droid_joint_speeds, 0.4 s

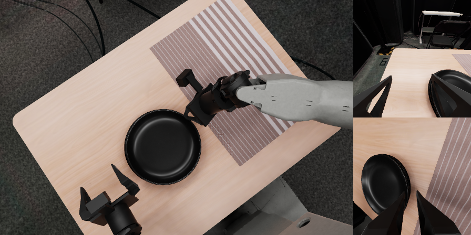R joints -15 -38 45 110 -102 -49 -47, 461 -51 64, 22 44 -87, 24 -89 -39, 26. L joints -31 3 3 -126 5 27 0, 449 237 145, 93 -2 -37, -1 -100 3, 89. Camera 366 79 917, 12 -11 -99, -59 -80 1

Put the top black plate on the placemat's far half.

[-0.21, -0.05, 0.31, -0.04, -0.01, 0.17, -0.07, 0.72, 0.00, 0.00, 0.00, 0.00, 0.00, 0.00, 0.00, 0.01]
